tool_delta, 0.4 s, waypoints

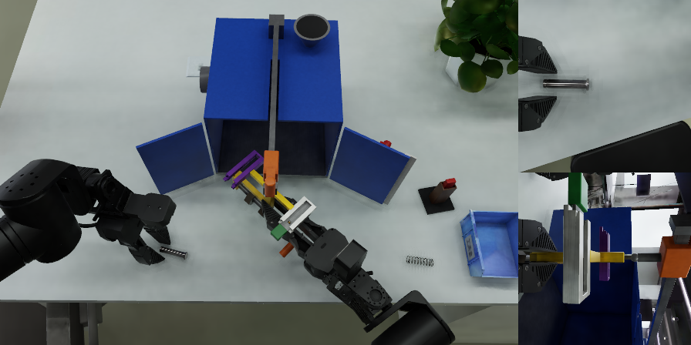R 10 771 332, -70 5 71, 72 0 70, 12. L -218 855 270, 24 97 -7, -27 0 -96, 29. Camera 871, -1 89 46, 100 1 0

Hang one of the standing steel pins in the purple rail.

R500500500500500500488 L511500502499500500501
